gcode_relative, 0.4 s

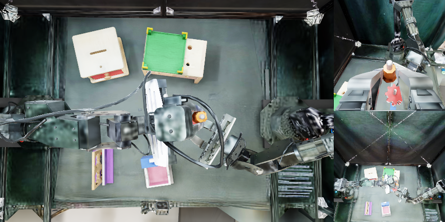R -1 -59 278, 50 87 -2, -87 50 0, 17. L 12 -72 429, 11 -87 -48, -99 -13 -1, 20. Camera -2 2 884, 6 -2 -100, 0 -100 2

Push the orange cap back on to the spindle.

T1 G91 G1 X0.0 Y0.0 Z0.0 A0.0 B0.0 C0.0 S0.0
T2 G91 G1 X-8.4 Y4.6 Z-11.1 A1.3 B0.1 C-0.7 S0.0
